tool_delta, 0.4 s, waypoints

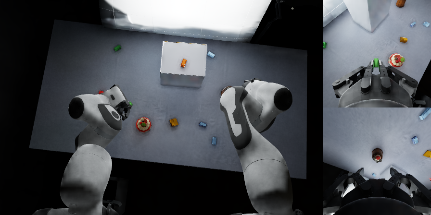R 306 1172 341, -20 91 37, -88 1 -48, 85. L -149 1214 277, 38 89 23, 53 -1 -85, 16. Camera 1308, 0 98 21, 100 0 0

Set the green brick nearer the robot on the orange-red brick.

R500500500500500500499 L661518464520498459485
